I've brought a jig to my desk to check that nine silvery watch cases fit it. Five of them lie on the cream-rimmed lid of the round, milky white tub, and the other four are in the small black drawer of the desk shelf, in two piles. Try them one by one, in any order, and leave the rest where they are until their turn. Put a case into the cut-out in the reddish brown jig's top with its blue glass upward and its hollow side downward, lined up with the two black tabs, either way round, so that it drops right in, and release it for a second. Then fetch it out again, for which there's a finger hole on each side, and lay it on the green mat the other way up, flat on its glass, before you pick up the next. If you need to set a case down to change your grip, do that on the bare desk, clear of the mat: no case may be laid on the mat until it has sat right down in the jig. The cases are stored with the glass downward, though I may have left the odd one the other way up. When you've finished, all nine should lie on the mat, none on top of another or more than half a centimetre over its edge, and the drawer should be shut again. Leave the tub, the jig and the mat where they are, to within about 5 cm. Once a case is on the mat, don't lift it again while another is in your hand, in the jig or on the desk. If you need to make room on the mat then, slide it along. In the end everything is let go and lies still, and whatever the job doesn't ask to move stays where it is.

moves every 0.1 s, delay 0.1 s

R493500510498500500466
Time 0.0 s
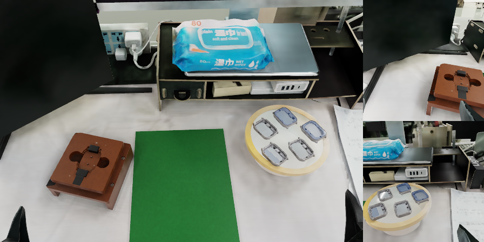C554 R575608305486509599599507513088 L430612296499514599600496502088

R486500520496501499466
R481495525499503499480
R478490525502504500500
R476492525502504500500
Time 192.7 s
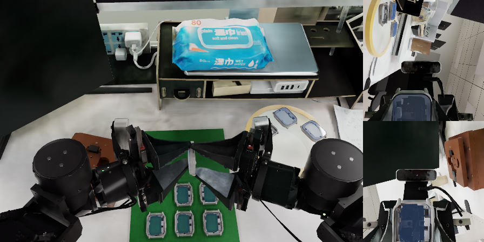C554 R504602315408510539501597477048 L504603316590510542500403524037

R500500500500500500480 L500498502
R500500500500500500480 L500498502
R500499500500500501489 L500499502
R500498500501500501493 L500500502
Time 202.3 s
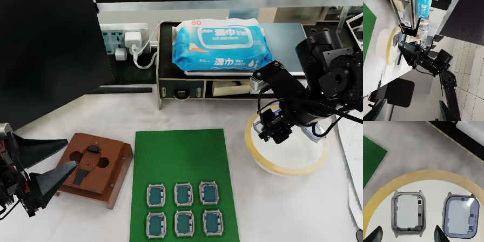C554 R547629348476591533581500558046 L457602315586509549497403523048

R497502500
R498502500
R499501500
R499501500
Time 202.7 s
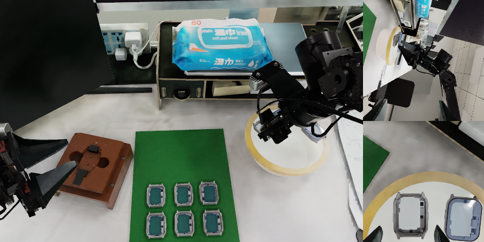C554 R546629348475591532581502559046 L457602315586509549497403523048

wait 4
R500503500
R500506501
R500506500
R500506499
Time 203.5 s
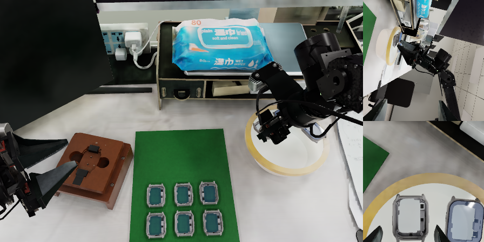C554 R546630348474591532581502559046 L457602315586509549497403523048

R500507499
R500507500
R500507500
R500506499
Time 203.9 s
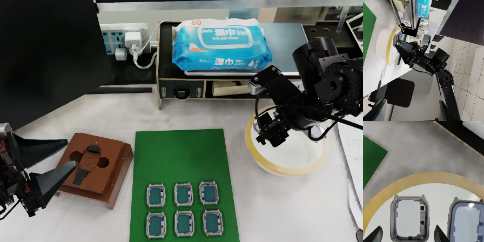C554 R546632348475591532581502559046 L457602315586509549497403523048

R500505499
R500503499
hold
hold
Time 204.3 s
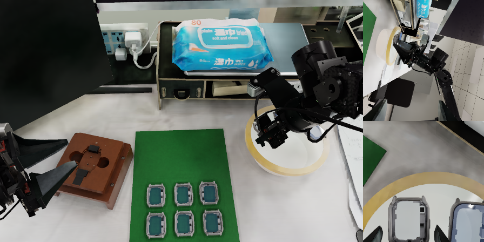C554 R546634348474591532581502559046 L457602315586509549497403523048

hold
R501501499499501500483
R501500499499501500483
R500500499499500500491
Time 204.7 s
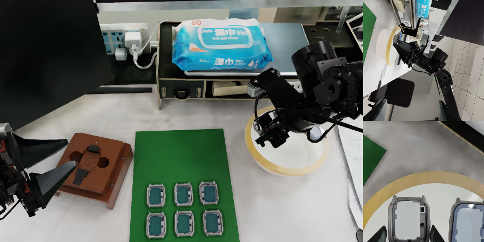C554 R546634348475591532581502559037 L457602315586509549497403523048

R500500499500500500493
R500500500500500500493
R500500500500500500493
R499492498498502504490 L513500500
R497483496497503507490 L526500500
R489476488496505511490 L532499501
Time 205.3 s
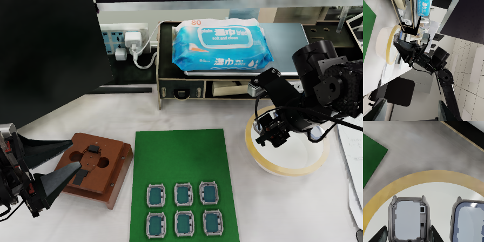C554 R546633347473591530581505558036 L461602315587509548497403523048

R481472482496506513490 L531499503500499500500
R479474480496505513490 L528499503
R477479477495505513490 L525500503
R476480475494505512490 L523499504
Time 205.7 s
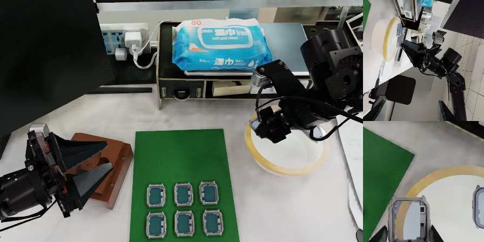C554 R540624341462588528583520551036 L473603315588510547498403524048

R474478475494506513490 L523498504
R483486485497504509490 L513497504
R483487485496505510490 L513497504501499499500
R479485481495506512490 L517498504
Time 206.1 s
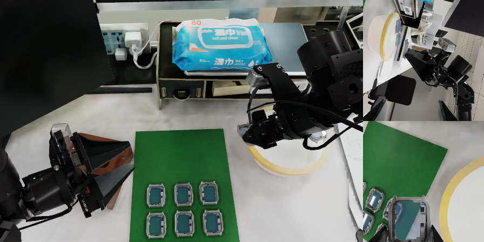C554 R532618333452584524583534544036 L481603315588510547498403524048

R479483483496505512490 L516498503
R477483484496506515490 L515497504
R477484483495508517490 L517497504501499500500
R476483484494508519490 L517497503
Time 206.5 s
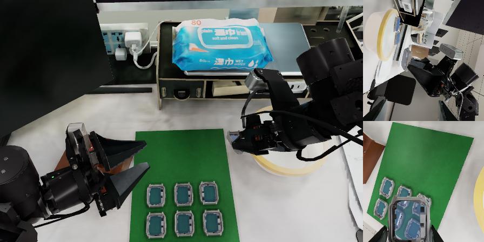C554 R525613326442578522580550534036 L488603315588510546498403524048

R476483486494508520490 L515498503501500499500
R479486489493508520490 L513499503
R481487492493509520490 L512497503
R484487494494508520490 L510496503501499500500
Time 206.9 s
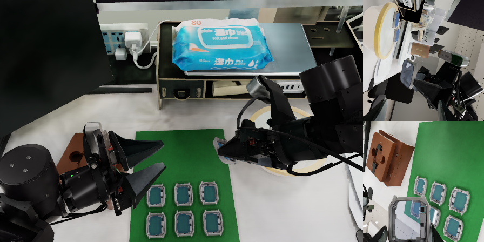C554 R518609319428566522569570519036 L494603315589510545499403524048

R485487495494508520490 L508497503501500500500
R487488497494508520490 L507499503
R487489497494508521490 L508500503
R488488498495508521490 L508499503500500500500
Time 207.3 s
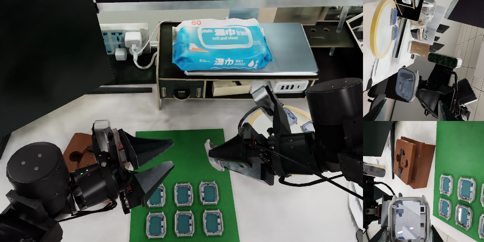C554 R513607316417550524552585503036 L497603316589510544499403523048

R489487499495508521490 L508499503
R489486500495509520490 L508499502
R489486500495508520490 L508500502500500500500
R493488502498506514490 L504500503
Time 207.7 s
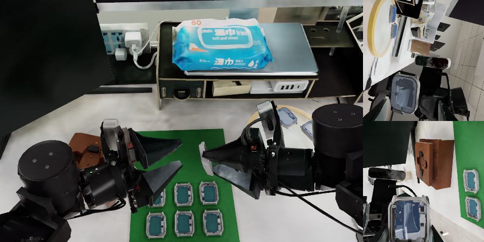C554 R510606315410533529531594488036 L500603316590510543500403523048

R495489503499506513490 L504499503
R494492502497507514490 L506499502
R494493502497506512490 L505499502
R494491504498506511490 L502499503
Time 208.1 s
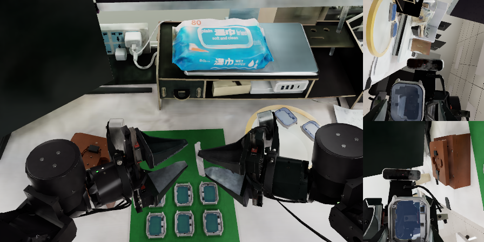C554 R507605314408521534515597480036 L502603316590510542500403523048

R494493503498506511490 L500498503
R495494502499505510490 L500499503
R498493503501504506490 L500499503
R500493503502502503490 L500498502
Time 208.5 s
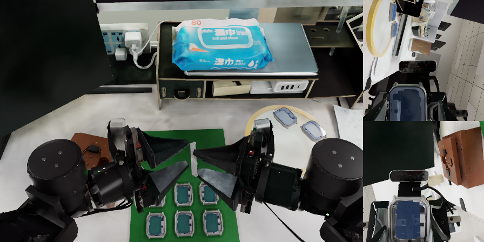C554 R505604314408513538503597475036 L503603316590510542500403524048

R500496503 L500498502
R500496502
R500495502502501501490
R500496502
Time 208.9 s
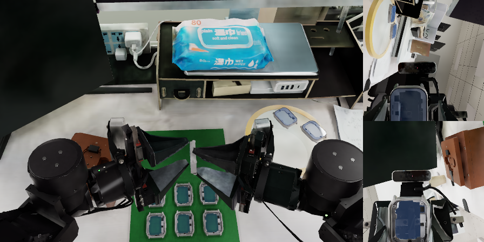C554 R505603315408511538502597475036 L503603317590510543500403523048

R500497501
R500498501
hold
hold
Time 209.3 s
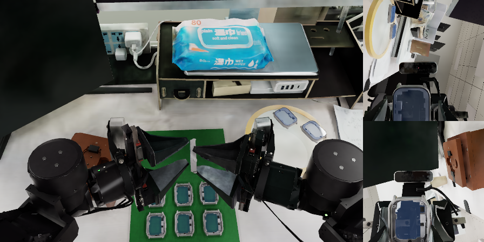C554 R505603315409511539501597476036 L503603317590510543499403523048

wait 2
R497500499
R494500499
R494500499
R497500500
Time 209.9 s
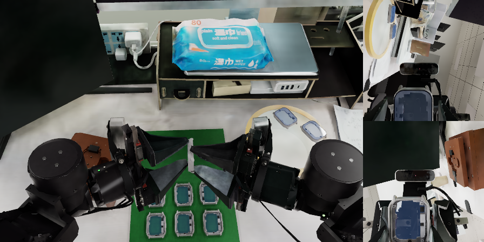C554 R504602315408510539501597477036 L503603317590510543499403523048

hold
L500500500500501500481
R500502499 L500500500500501500481
L500500499500501500489
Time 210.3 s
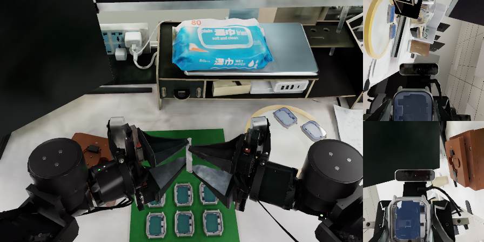C554 R503602315409510539501597477036 L503602317590509543499403523038

L500501498499501500492
L500501498499501500492
L500501498499501500492
hold
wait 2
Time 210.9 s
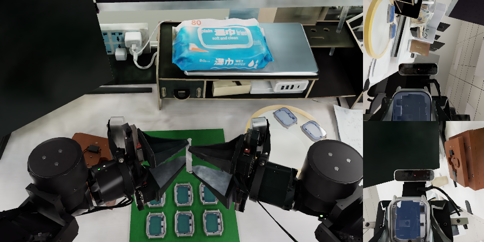C554 R503602315409510539501597476036 L503602317590510543499403523037

hold
R501500501501500500514
R503500501501500500513
R502500501501500500509 L492501502501500503490
L484501504503500505490
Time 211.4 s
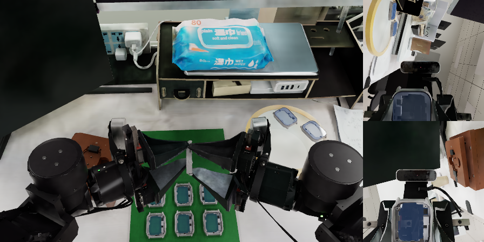C554 R503602315409510539501597477048 L502603316591510541500403524037

L474507508504502510490
L469512509505504515490
L475512508504503513490
L476514508505504514490
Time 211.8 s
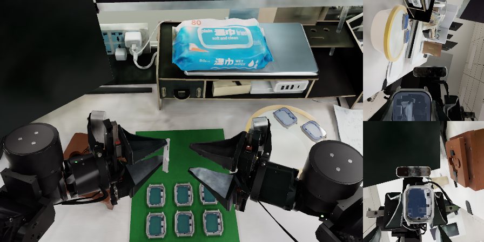C554 R503602315409510539501597477048 L492605319589520540512403522037

L473516511505505515490
L474515511505504514490
L475519509505505516490
L473521511505506518490
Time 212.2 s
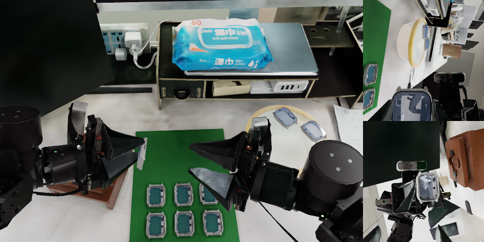C554 R504602315409510539501597477048 L482610322586534537530406517037

L481515507504504513490
L484514505504504514490
L481515508505505517490
L477517511506505521490
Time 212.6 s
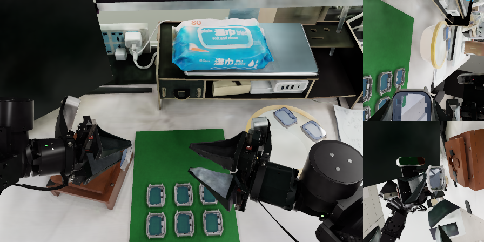C554 R504602315409510539501597477048 L475614325581548533547412511037

L477518508506506522490
L481516506506506522490
L483514506506506522490
L486513505505505523490
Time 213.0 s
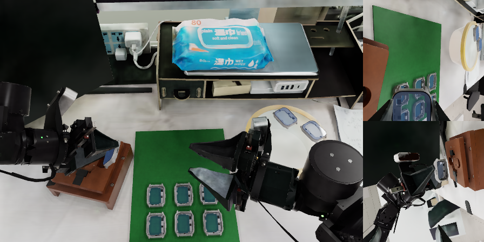C554 R504602315409510539501597477048 L468619328569565532568427502037

L488512504505505523490
L488511503505506522490
L487509503505506522490
L488508503505505522490
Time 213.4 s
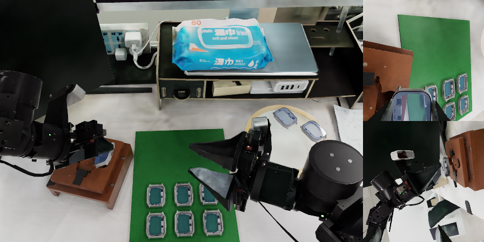C554 R504602315409510539501597477048 L464622329552579532585447493037

L489508503506505523490
L489508503506505523490
L489507504505505523490
L488506504505505522490
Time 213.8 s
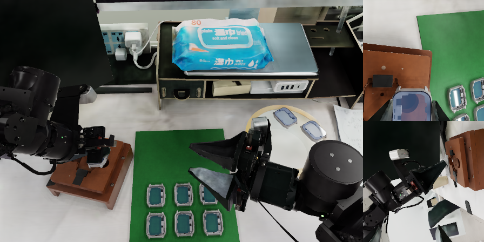C554 R504602315409510539501597477048 L462624330532588534595472484037

L488506503505505522490
L489506503504504519490
L490505504504503516490
L489504504502502510490
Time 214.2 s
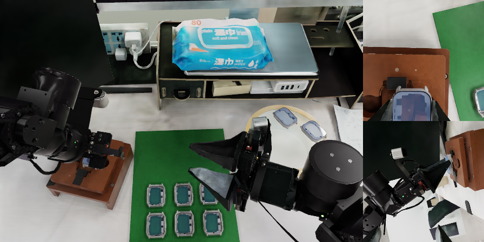C554 R504602315409510539501597477048 L460626331513592536597495477037

L490504504501501505490
L491504503501500503490
L494503502
L496501501
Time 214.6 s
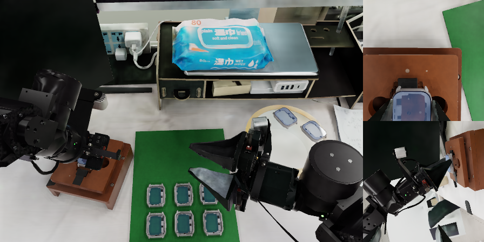C554 R504602315409510539501597477048 L457628331510592537597500476037

L497500502
L497500502
L497500502
L497500502
L498500501
hold
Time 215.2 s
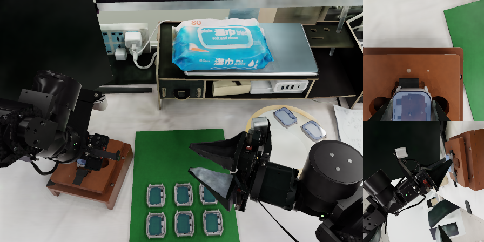C554 R504602315409510539501597477048 L457628331509592537597501475037

hold
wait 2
L499501501
L499502501
L499505501
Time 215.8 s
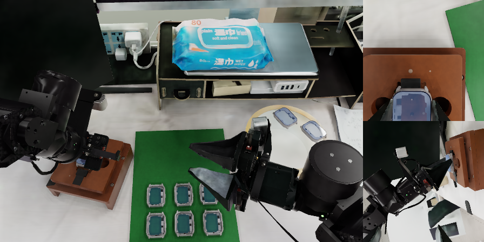C554 R504602315409510539501597477048 L457628331508592538597501475036

L499506500
L500508499
L500507499
L500505500
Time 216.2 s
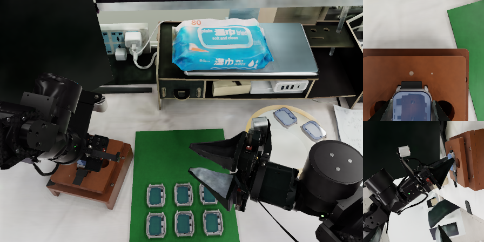C554 R504602315409510539501597477048 L456630332508592538597502476036

L500502499
hold
hold
L500502499
hold
L500500499
L500499499
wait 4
L499500499499500500514
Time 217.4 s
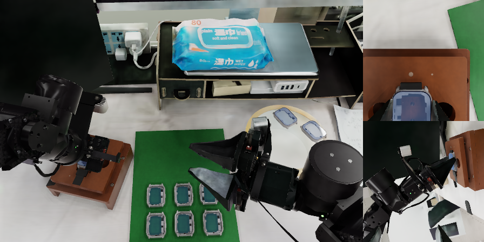C554 R504602315409510539501597477048 L456630332508592538597502476036

L499500499499500500513
L500499500500500500509
L501499502
L500499502
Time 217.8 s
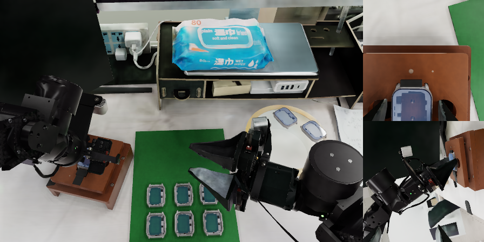C554 R504602315409510539501597477048 L456631331508593537597502476048

L500498502
L501500503
L501501504
L501502503
L500502501
hold
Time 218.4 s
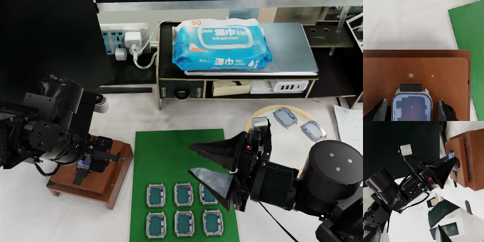C554 R504602315409510539501597477048 L456631332508592538597502476048

hold
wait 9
L500500500500500500480
L500500500500500500480
L500500500499500500489
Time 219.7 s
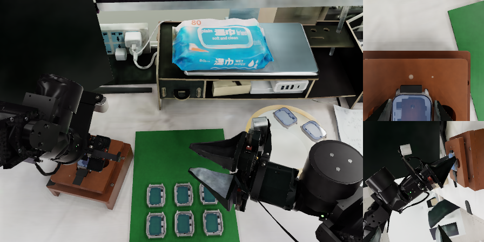C554 R504602315409510539501597477049 L456631332508592538597502475038

L500501499499500500492
L500500499500500500492
L500500500500500500492
L503491499499499497490
L505482497498498493490
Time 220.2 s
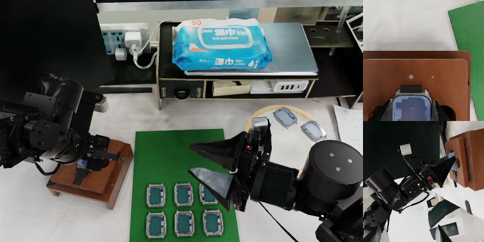C554 R504602315409510539501597477049 L456630333508592538597501476037

L521470489496497486490
L535462481495495481490
L541466478495496480490
L537474479495496482490
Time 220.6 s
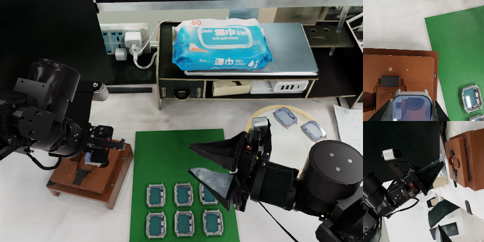C554 R504602315409510539501597477049 L464621329521591535597485480037

L531479482495495484490
L532478483495495482490
L534477483494495479490
L525483489496496485490
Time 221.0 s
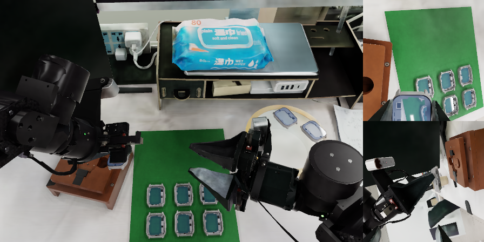C554 R504602315409510539501597477049 L476613324538587533593464487037

L523486490496496484490
L525486489495495481490
L528484488495495477490
L526484490495495476490
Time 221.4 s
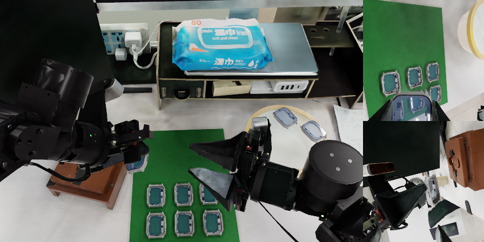C554 R504602315409510539501597477049 L484610320553579531584446495037

L522485493495495476490
L520485494495495476490
L518485495495495476490
L517486496495495476490
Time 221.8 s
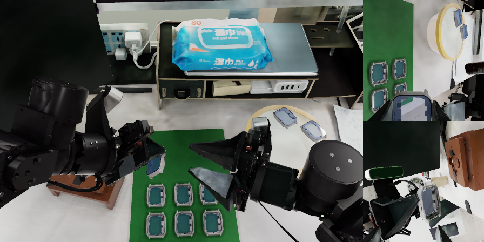C554 R504602315409510539501597477049 L491608318570563532565425505037

L515486497495495476490
L514486498496495476490
L513485498496495476490
L513484498496496476490
